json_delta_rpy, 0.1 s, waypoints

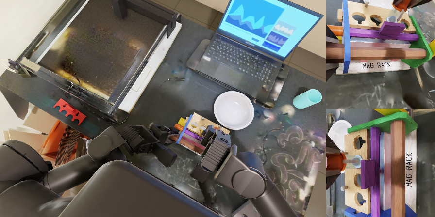R 368 -92 159, 51 1 -86, -1 100 1, 26. L 284 40 93, 45 -47 -76, -86 0 -51, 31. Camera 166 16 899, 24 13 -96, 49 -87 0

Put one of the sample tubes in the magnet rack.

{"right": {"position": {"x": -0.1, "y": -0.1, "z": -6.8}, "rotation": {"roll": -0.7, "pitch": 0.0, "yaw": -0.5}, "grip": 0.00}, "left": {"position": {"x": 0.2, "y": 0.5, "z": -0.1}, "rotation": {"roll": 0.1, "pitch": 0.0, "yaw": 0.0}, "grip": 0.00}}
